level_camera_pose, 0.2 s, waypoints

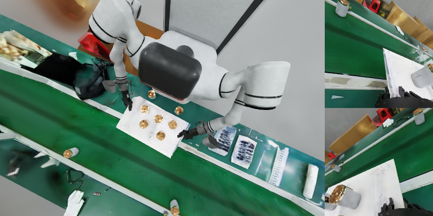R -222 789 83, 3 65 -76, -73 53 43, 27. L 117 789 -103, -68 64 -35, -73 -53 44, 29. Camera 896, 0 99 10, 100 0 0
R445697271503565424427553543027 L529697224432564465427447544029

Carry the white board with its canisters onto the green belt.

R442697263504564424425553541021 L525697218431563464428447544023
